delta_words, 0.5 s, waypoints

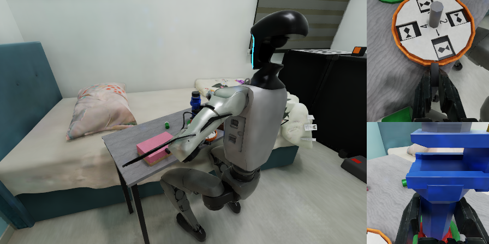R 60 380 821, -98 5 20, 20 -3 98, 40. L 84 452 620, 22 69 69, 94 2 -33, 10. Camera 563, 0 49 87, 100 0 0

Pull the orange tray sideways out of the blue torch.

R right 0 tipaway 0 close 40 L right 9 down 6 near 3 tipnear 1 cw 1 tipright 1 close 10
